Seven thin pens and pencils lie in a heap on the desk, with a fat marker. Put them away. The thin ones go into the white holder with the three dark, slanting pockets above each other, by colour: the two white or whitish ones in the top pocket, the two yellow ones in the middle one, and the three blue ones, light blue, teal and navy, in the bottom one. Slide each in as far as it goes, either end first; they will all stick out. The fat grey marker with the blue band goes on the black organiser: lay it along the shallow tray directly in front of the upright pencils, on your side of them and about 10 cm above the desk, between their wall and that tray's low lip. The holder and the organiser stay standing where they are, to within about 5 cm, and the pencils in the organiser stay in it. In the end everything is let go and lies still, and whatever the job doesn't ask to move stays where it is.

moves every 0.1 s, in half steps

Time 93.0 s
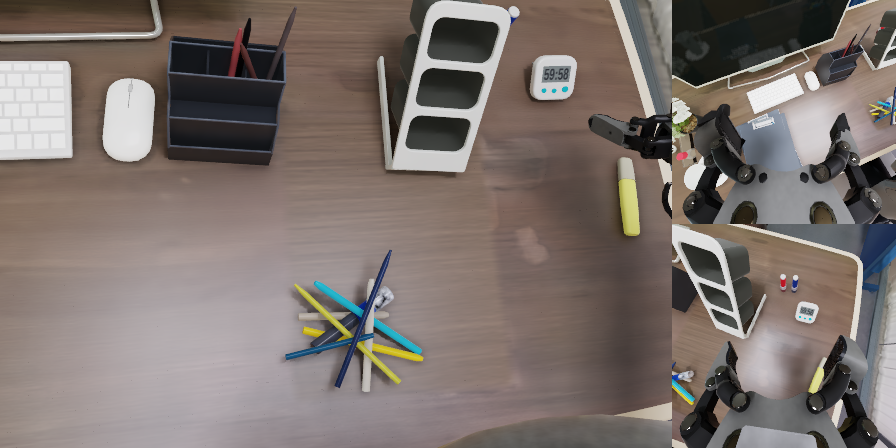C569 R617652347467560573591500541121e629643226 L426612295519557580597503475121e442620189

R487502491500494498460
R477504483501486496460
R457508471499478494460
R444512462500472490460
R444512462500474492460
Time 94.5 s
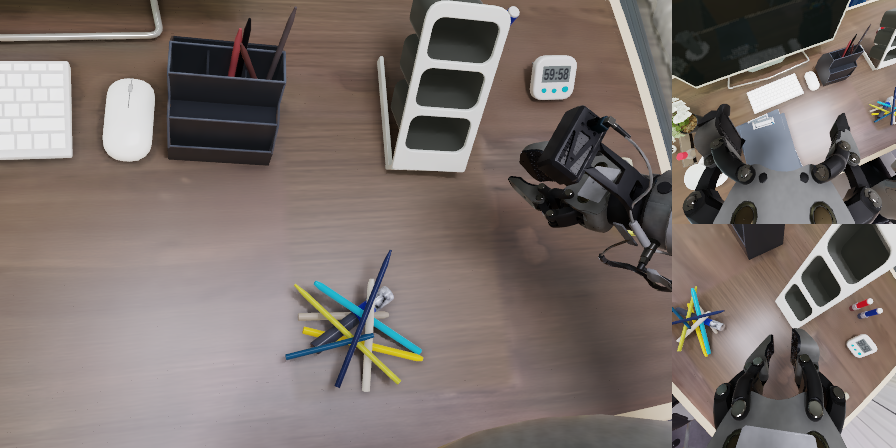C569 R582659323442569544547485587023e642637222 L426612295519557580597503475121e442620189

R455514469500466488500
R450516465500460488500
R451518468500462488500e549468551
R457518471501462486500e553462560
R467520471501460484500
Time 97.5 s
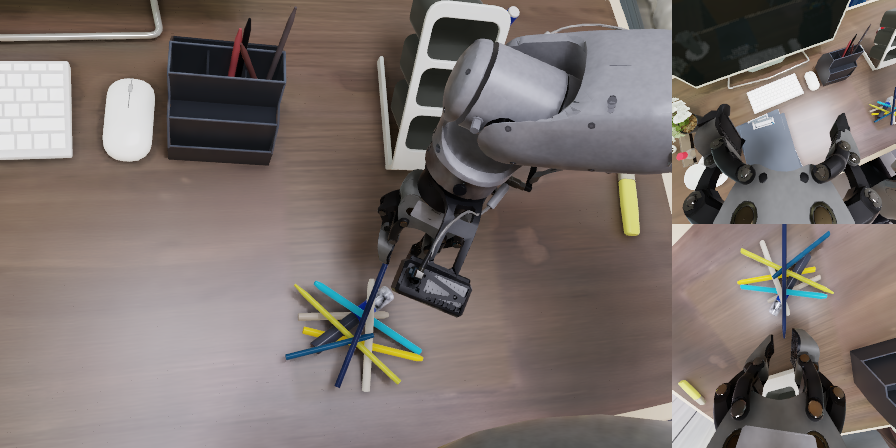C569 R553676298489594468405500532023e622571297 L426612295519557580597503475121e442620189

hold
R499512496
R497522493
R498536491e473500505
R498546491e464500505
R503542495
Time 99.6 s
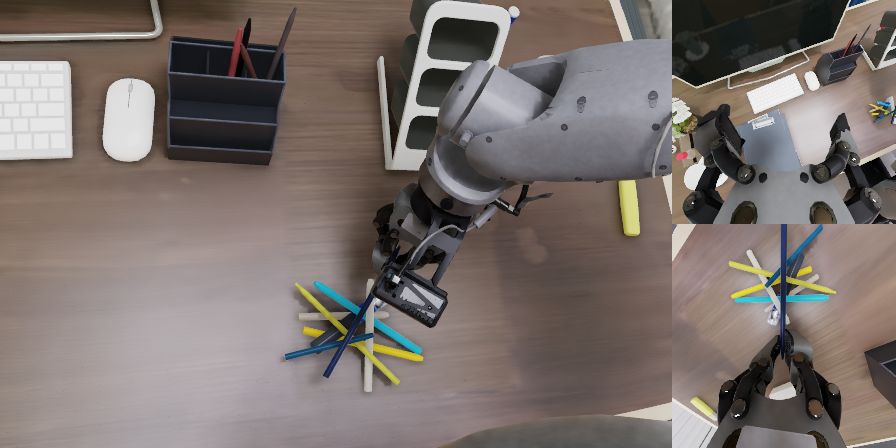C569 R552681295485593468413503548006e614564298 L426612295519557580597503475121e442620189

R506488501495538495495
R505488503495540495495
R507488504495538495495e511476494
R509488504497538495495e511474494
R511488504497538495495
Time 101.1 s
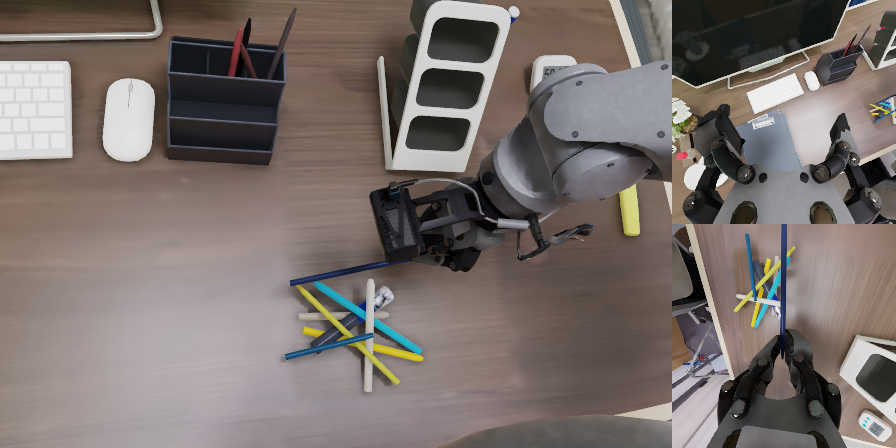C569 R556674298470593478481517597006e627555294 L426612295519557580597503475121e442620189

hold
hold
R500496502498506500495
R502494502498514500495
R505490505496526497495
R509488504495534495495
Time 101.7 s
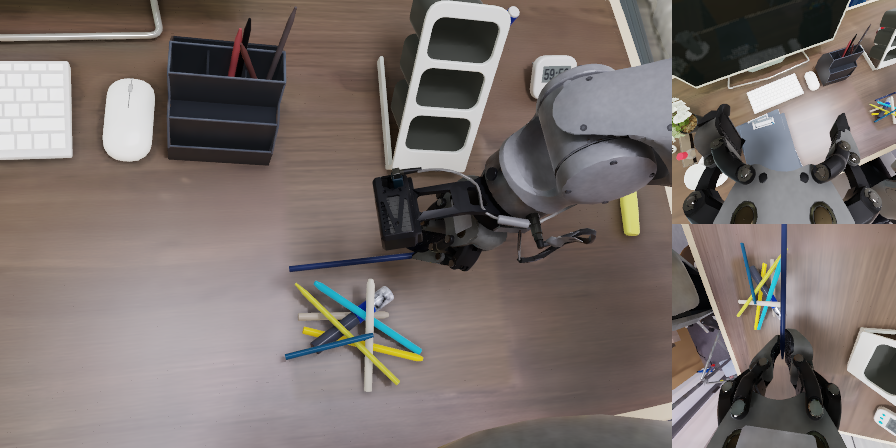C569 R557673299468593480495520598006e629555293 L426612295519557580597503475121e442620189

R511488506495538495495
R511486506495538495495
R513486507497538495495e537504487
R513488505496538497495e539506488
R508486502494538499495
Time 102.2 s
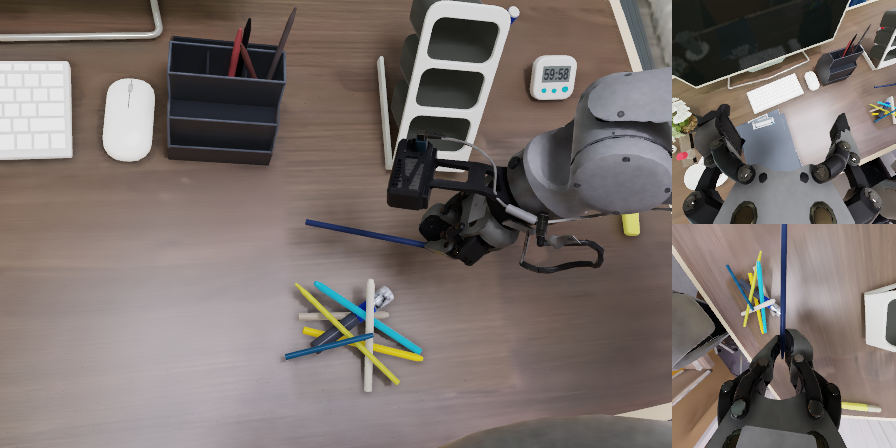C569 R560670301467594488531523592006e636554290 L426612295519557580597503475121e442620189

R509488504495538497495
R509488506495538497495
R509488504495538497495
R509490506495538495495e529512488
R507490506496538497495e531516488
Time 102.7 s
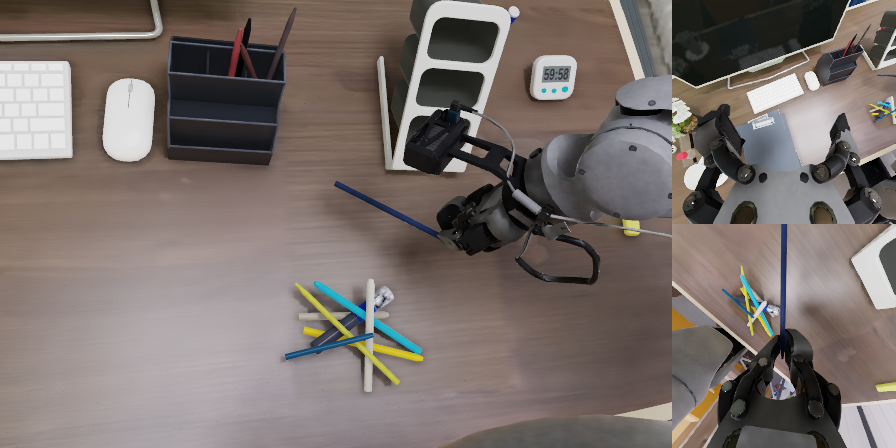C569 R563667304468595496562524575006e642555287 L426612295519557580597503475121e442620189

R505492503494538499495
R508494502495538497495
R505494503496538497495
R504494501495538497495
R504496501495538497495
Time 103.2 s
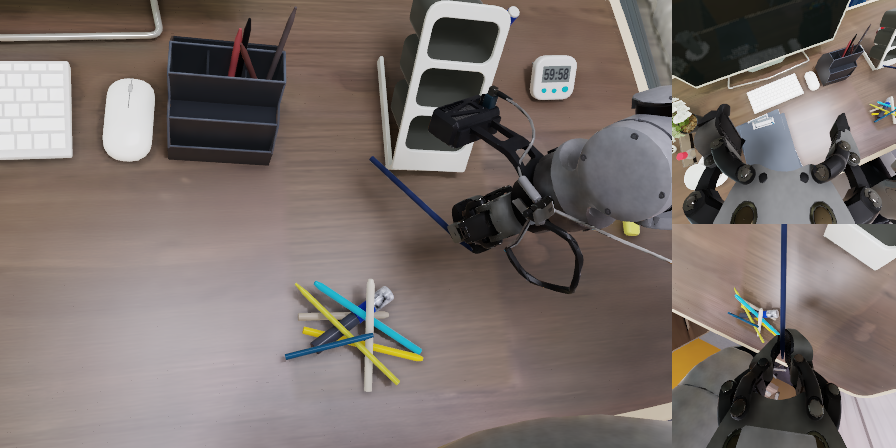C569 R566666306472596503585524546006e646557286 L426612295519557580597503475121e442620189

R502498502495536497495e519530496
R502498500495538497495e517534497
R500498502494538499495
R500500502495538497495
R500500502495538497495
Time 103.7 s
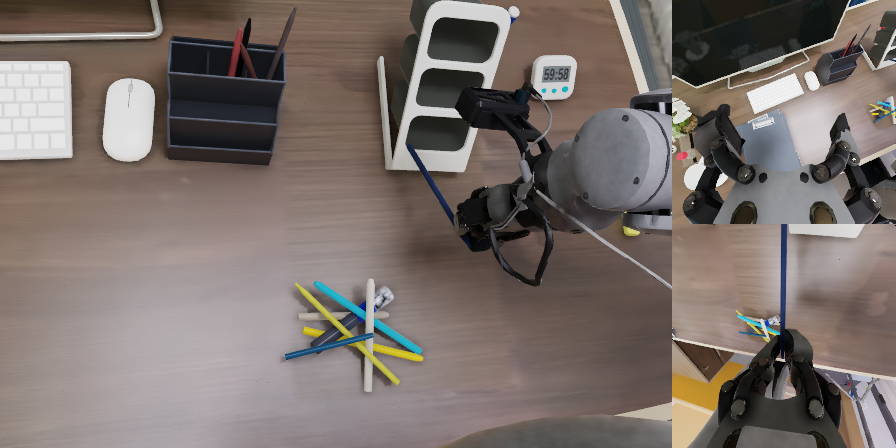C569 R568665307477597508597522512006e649563285 L426612295519557580597503475121e442620189

R496506507496532497495
R497512516496528497495e484502511
R498524532498516500495e468488518
R498532551
R499538557
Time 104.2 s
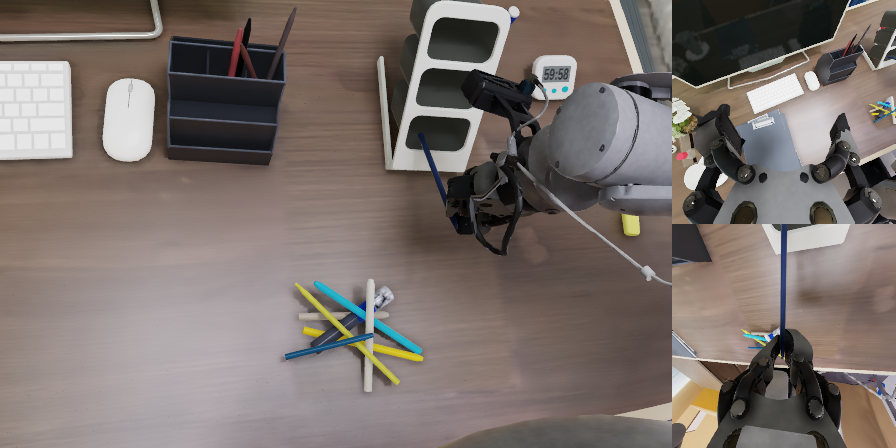C569 R567670315479597509598521496006e645565288 L426612295519557580597503475121e442620189

R498538553
R500528531e466496518
R499526526e468494516
R496524528
R496524530
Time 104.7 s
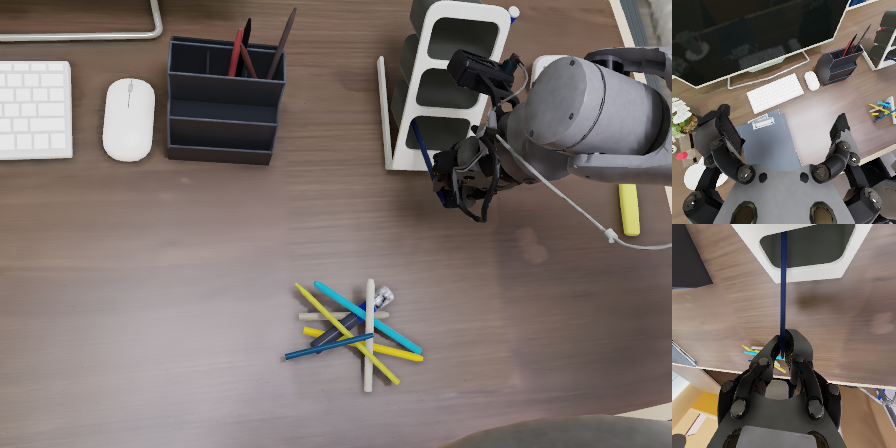C569 R567676324479597510598521496006e638565292 L426612295519557580597503475121e442620189

R498522518
R499520514
R498516512
R498514510
R498512510
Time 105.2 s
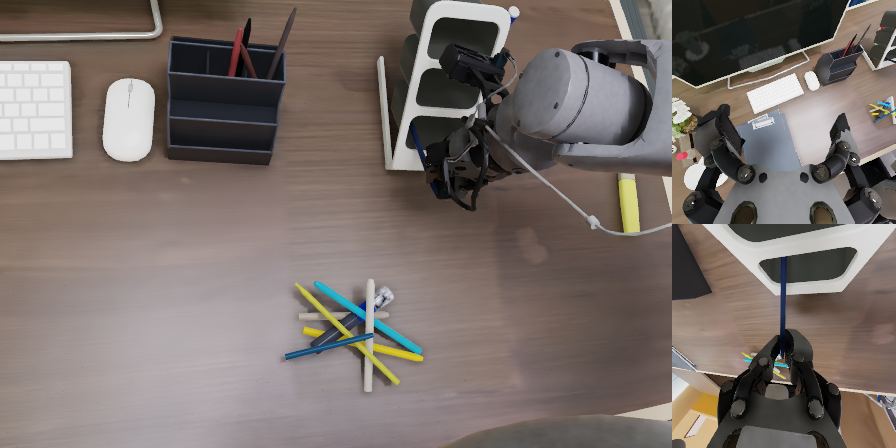C569 R566680327480597510598521496006e635567293 L426612295519557580597503475121e442620189

R498512510e482498507
R498512508e482498507
R501510506
R499504504
hold
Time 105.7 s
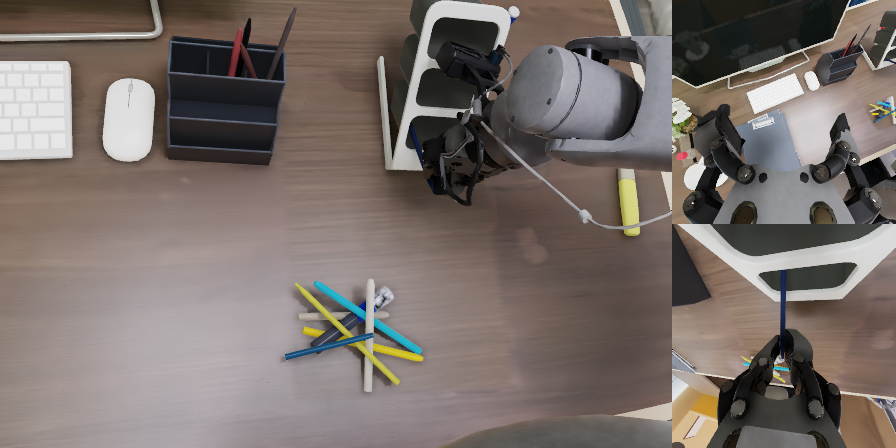C569 R566681329480597510598521496006e632567294 L426612295519557580597503475121e442620189

hold
hold
R500502500498500500514
R500500500498500500513
R502492500500500500509
R502486498
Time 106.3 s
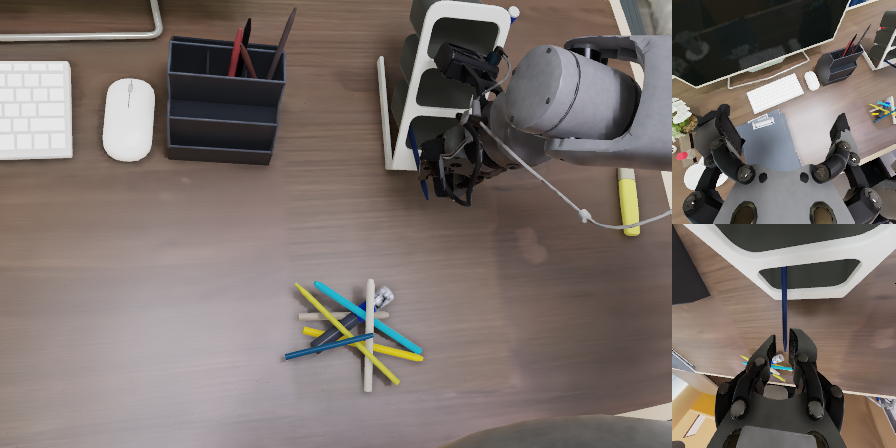C569 R566681329480598509598521496017e632567294 L426612295519557580597503475121e442620189

R499464494500494498500
R496446487499486496500
R479450471499478494506
R466462458500476492506
R459472451498474491500
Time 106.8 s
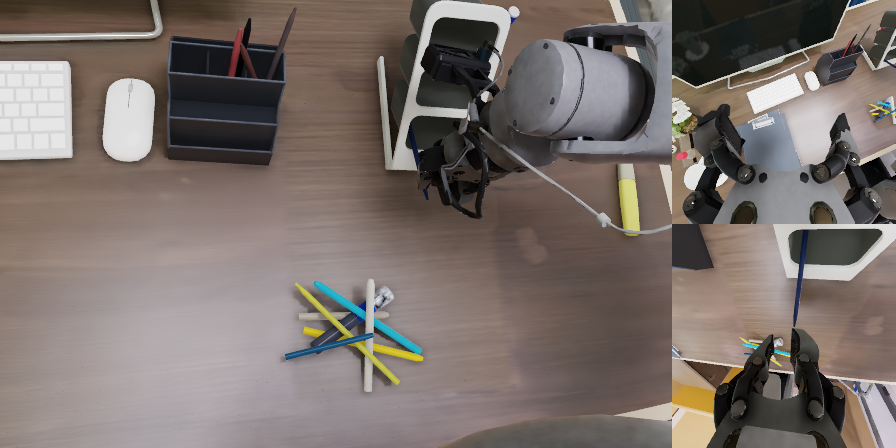C569 R562672321484599504598516510022e629560294 L426612295519557580597503475121e442620189

R455480450500474492500
R453488448500472492500
R452492443497472493500
R452496445498472491500
R452500443498468489500
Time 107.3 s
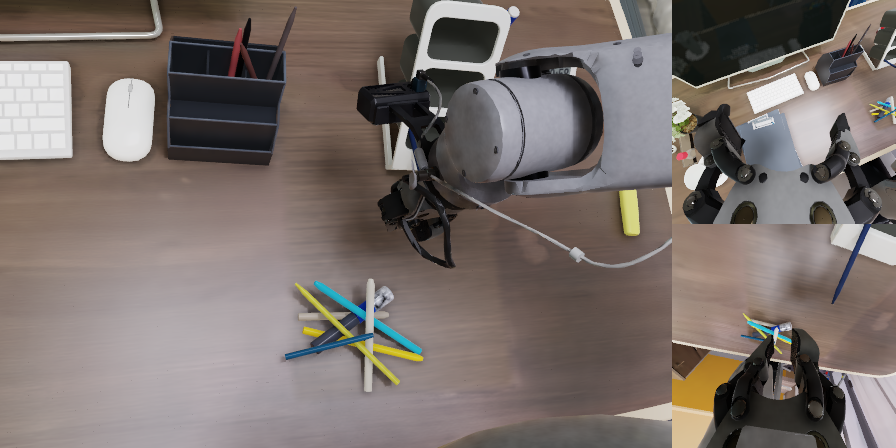C569 R551671307491600499594509533023e617556296 L426612295519557580597503475121e442620189

R460502453498474491500e433482501
R462504456498472491500e429484498
R460508453498464489500
R470506467499476494500
R472506468500476492500
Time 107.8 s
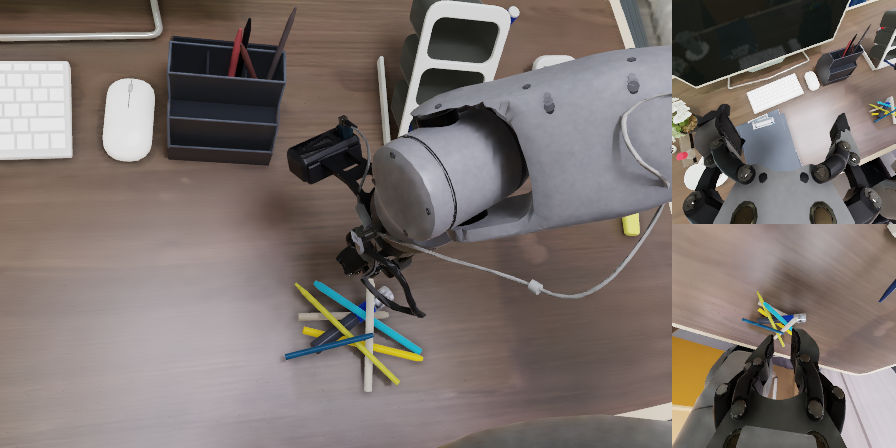C569 R542672297498600496584504554023e602554296 L426612295519557580597503475121e442620189

R467508461498468489500
R462512454496460489500
R464514458496460489500
R471516463496462487500
R475516464496460487500
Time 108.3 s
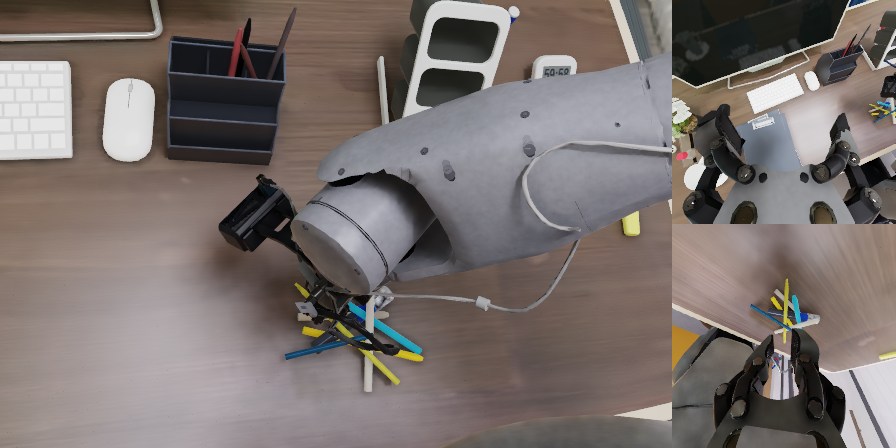C569 R534675286510599494560499580023e584555292 L426612295519557580597503475121e442620189

R478514469498460487500e450526486
R479514471498462487500e459534490
R478514469494464489500
R477514471496462489500
R484514478498462487500e466536487
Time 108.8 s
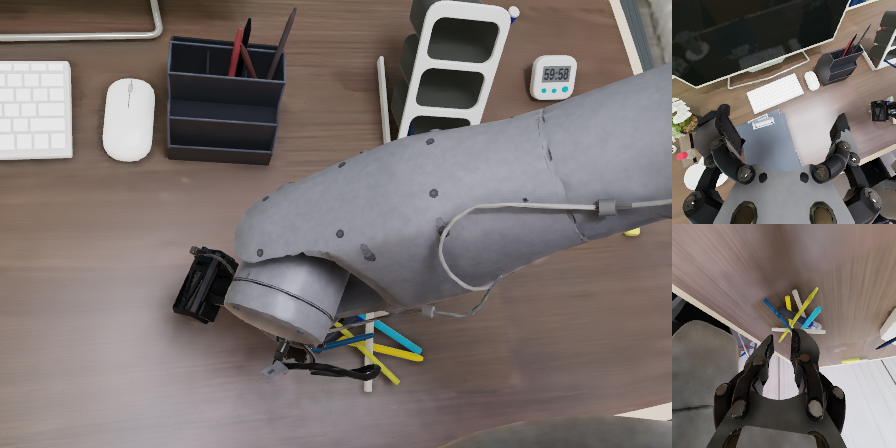C569 R530679279524597498528495596023e572561287 L426612295519557580597503475121e442620189

R487514481496462487500e477546493
R483514474494464491500
R486512479496464491500
R492506488498476491500e492534498
R495506495500480492500e501540504
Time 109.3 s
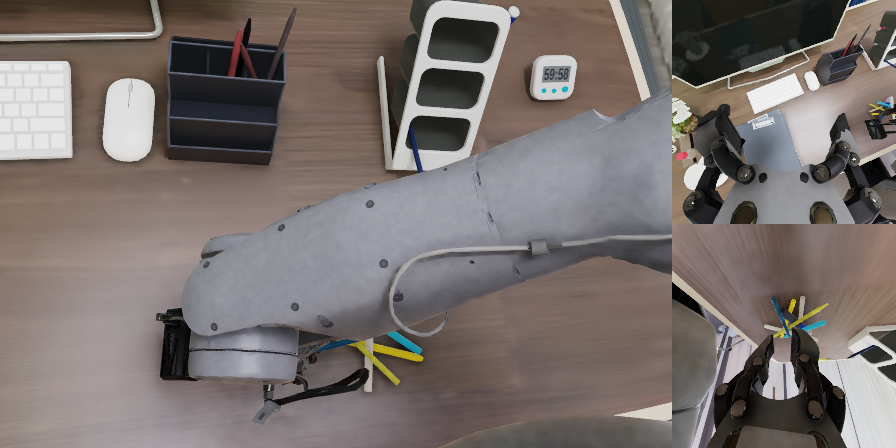C569 R528682276533594504498496600023e566569285 L426612295519557580597503475121e442620189

R493508486495478495500
R494508489495478493500
R494506491498476491500
R493508493498470491500e496546497
R493508486497478493500
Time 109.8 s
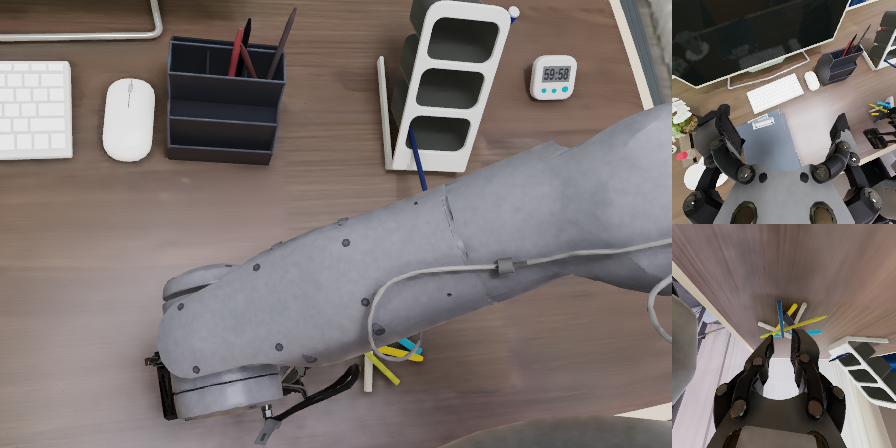C569 R527684274538592510475500597023e565576284 L426612295519557580597503475121e442620189

R496504489496494497500
hold
hold
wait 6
R502514498
R504528499
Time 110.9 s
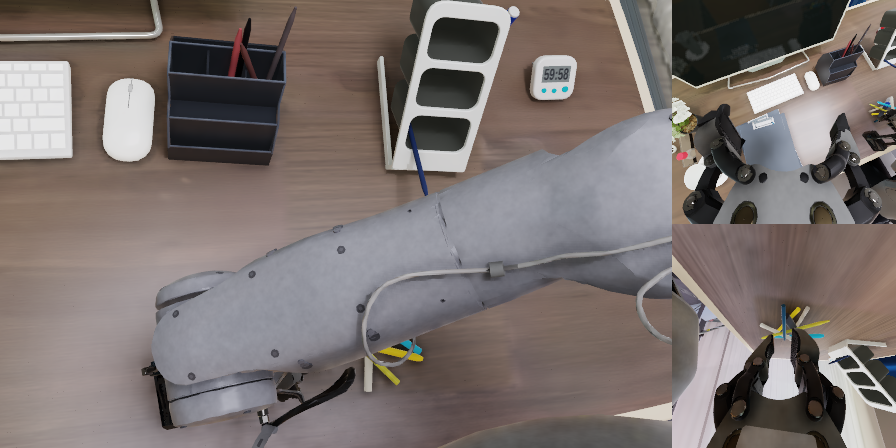C569 R527685273538592509474501597023e565580284 L426612295519557580597503475121e442620189

R508546502
R510556500
R511552498
R509544498
R504528499e509534498
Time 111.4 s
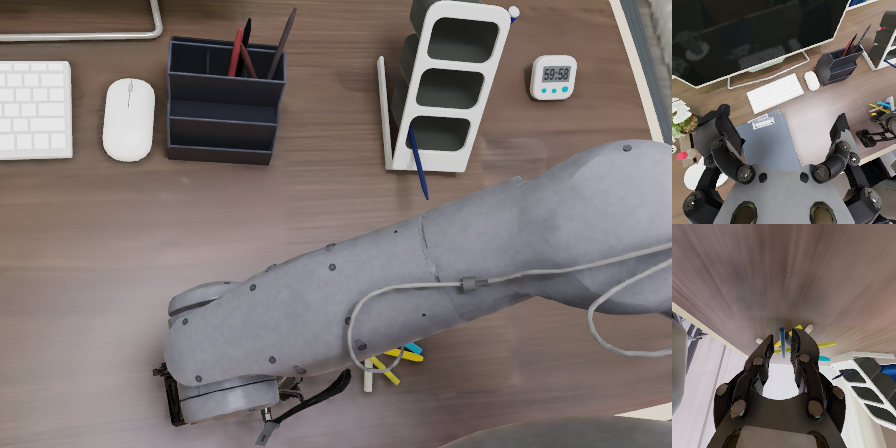C569 R529697274538592510474501596023e565588283 L426612295519557580597503475121e442620189

R502516498e510528500
R501508496500500500477
R500502498500500500477
R500500498500500500488
R500500500500500500495
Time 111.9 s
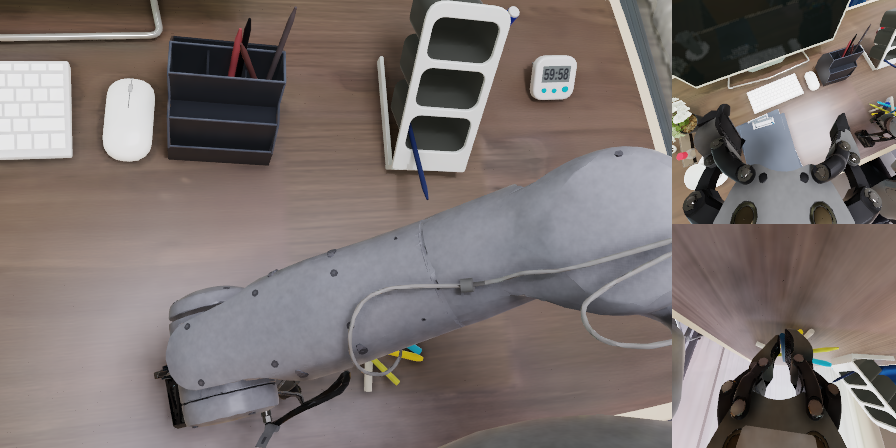C569 R529698273538592510473501596006e566591282 L426612295519557580597503475121e442620189

R500500500500500500495
R500500500500500500495
R500492500
R500484500
R503466505501496506495
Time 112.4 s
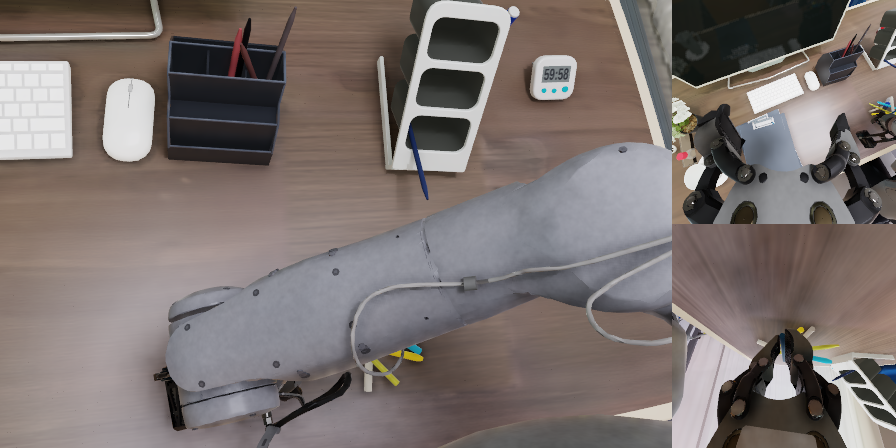C569 R529696273538592510473501596006e567589283 L426612295519557580597503475121e442620189

R508452512502492513495
R513454519504490513495
R516464522504492513495
R511480515502496509495e529484518
R504492509
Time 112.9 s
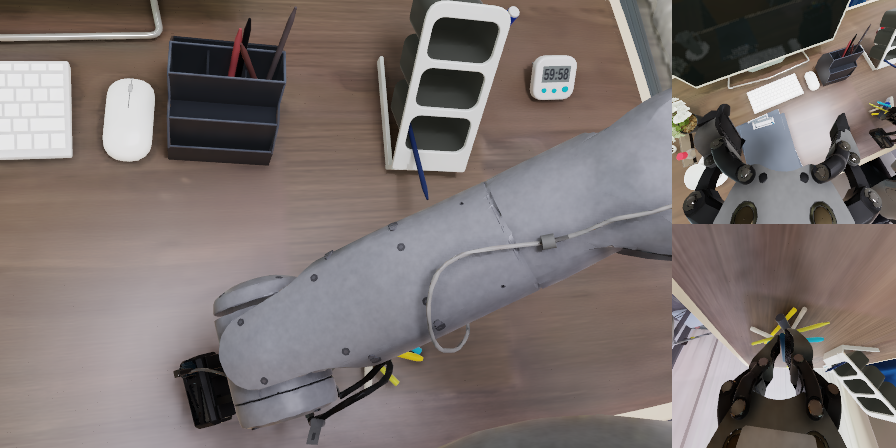C569 R531688276528595513467497594006e574581290 L426612295519557580597503475121e442620189

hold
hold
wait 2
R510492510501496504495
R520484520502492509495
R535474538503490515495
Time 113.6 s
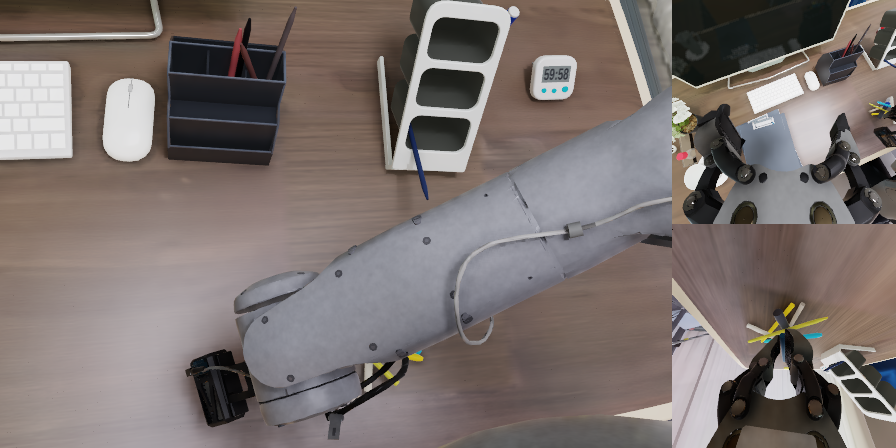C569 R533686278523596515463494593006e579578292 L426612295519557580597503475121e442620189

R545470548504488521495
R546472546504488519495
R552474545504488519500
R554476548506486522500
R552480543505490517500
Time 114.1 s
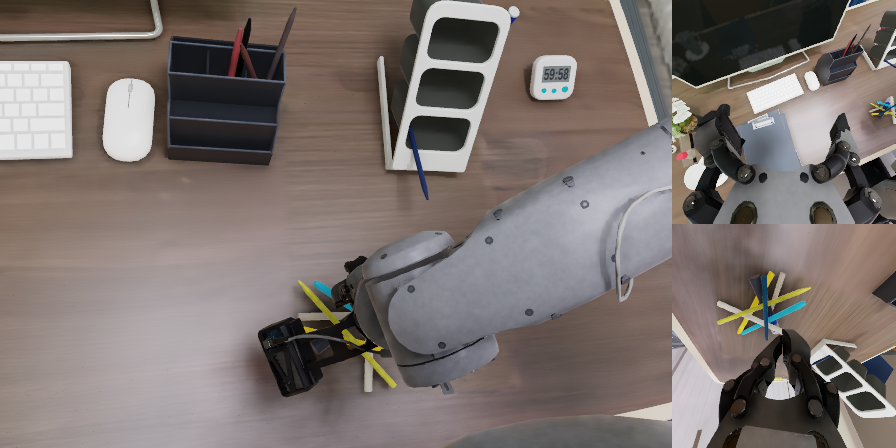C569 R543680288501598520454482587000e599567298 L426612295519557580597503475121e442620189

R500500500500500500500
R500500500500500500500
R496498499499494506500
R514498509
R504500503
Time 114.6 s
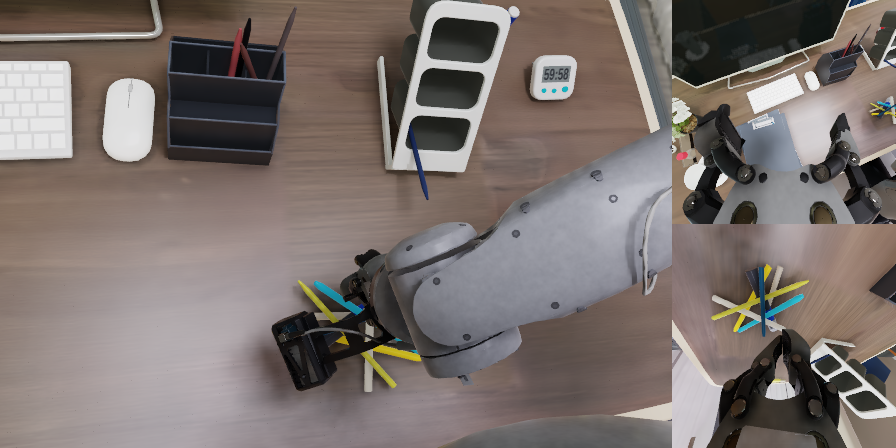C569 R544679289499598520454482587000e603566298 L426612295519557580597503475121e442620189

hold
hold
R506498499499502504519
R511498496498502510519
R526498495494502519514
R534498493489504524500
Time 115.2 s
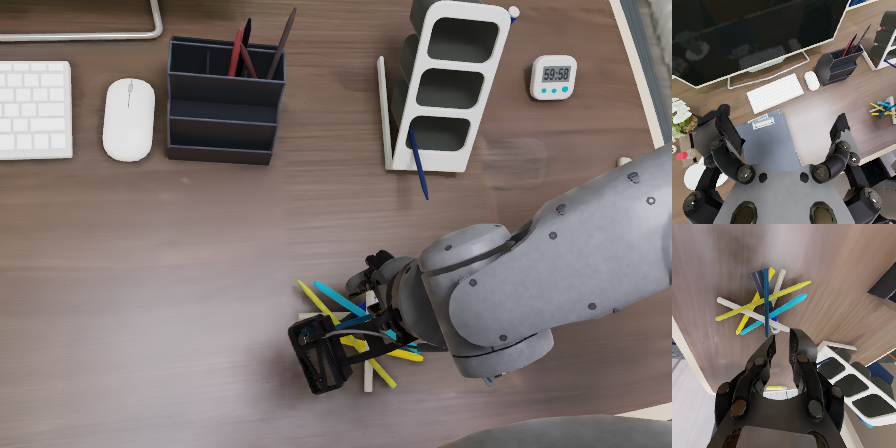C569 R546679288489598517456480587018e610565298 L426612295519557580597503475121e442620189

R531498496493506517500
R525500497496504511500
R520502494496502511500
R521504496496504509500
R517504497496502507500
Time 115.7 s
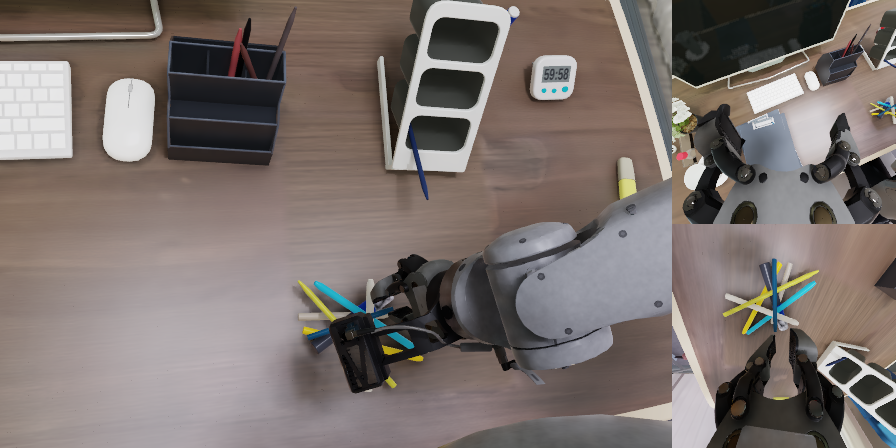C569 R551679286479597513460479589018e622565297 L426612295519557580597503475121e442620189

R515502497496502507500
R515502497496502507500e536508491
R515504497496502507500e536510491
R513504496497502505500
R509504496
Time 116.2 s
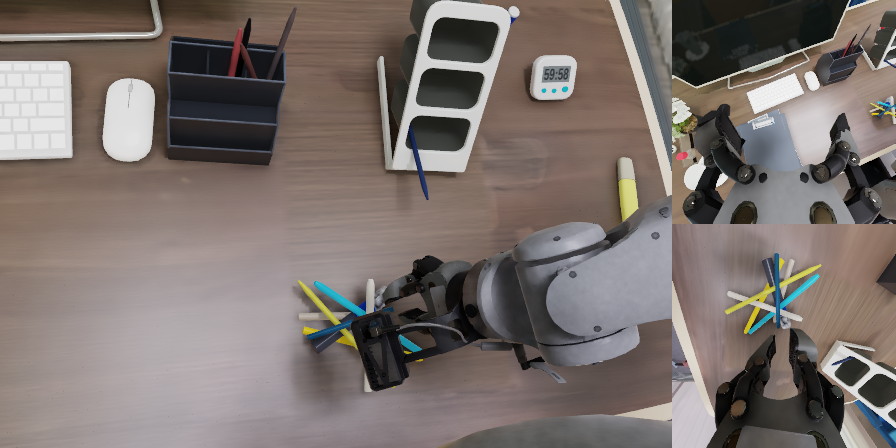C569 R554679286473596511462479590018e630566295 L426612295519557580597503475121e442620189

R502502498
hold
hold
R498512498
R497522495
R497538495
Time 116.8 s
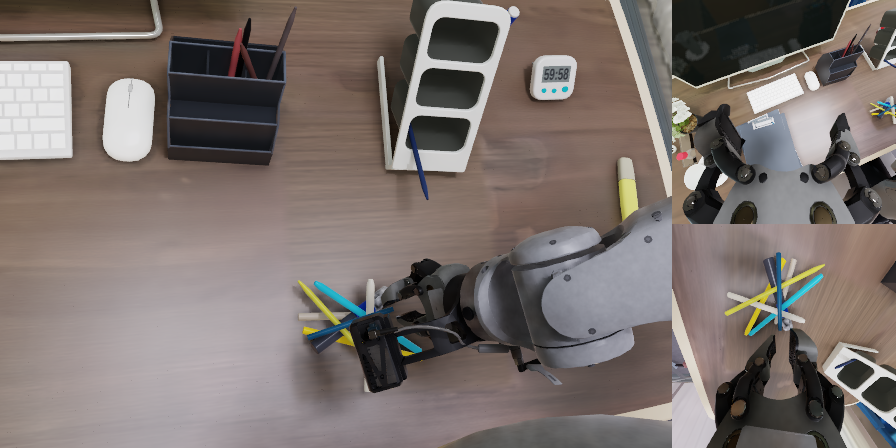C569 R553682286473596511462479590018e629568295 L426612295519557580597503475121e442620189

R495548497
R496546497
R496536497
R496522499
R498514500
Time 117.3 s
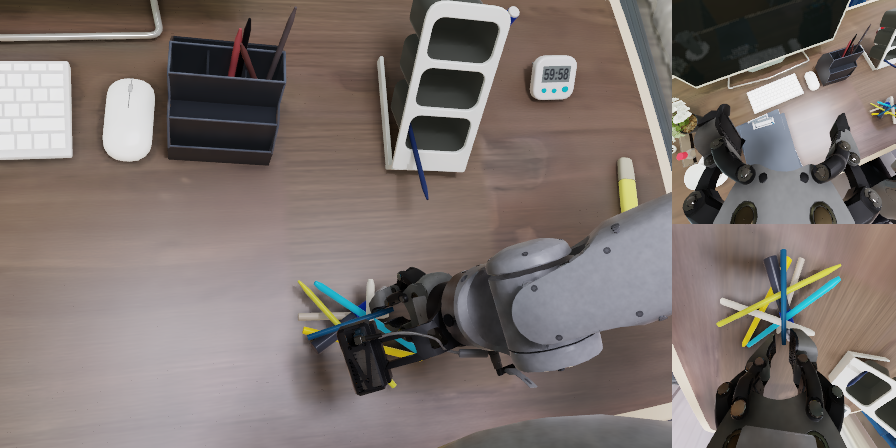C569 R553690285473596511462479590018e626574297 L426612295519557580597503475121e442620189

R498506500500500498482
R500504500500500498482
R498500500500500500492e506508499
R498500500500500500495e507508497
R500500500500502500495
